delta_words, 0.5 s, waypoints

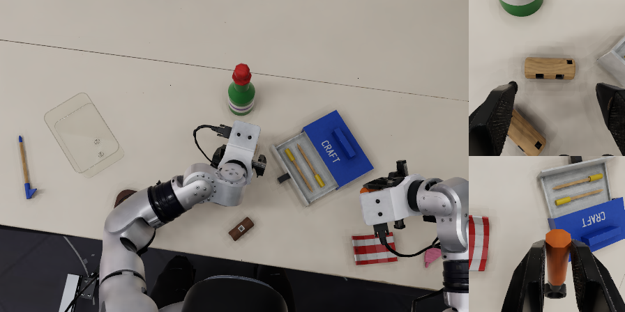R 238 832 153, -43 88 21, -22 -33 92, 19. L 18 924 248, 17 81 56, 96 -1 -28, 65. Camera 970, 0 97 25, 100 0 0

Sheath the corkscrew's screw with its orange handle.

R right 42 down 20 near 9 tipnear 1 ccw 5 tipright 23 close 19 L up 1 away 1 tipaway 0 open 1
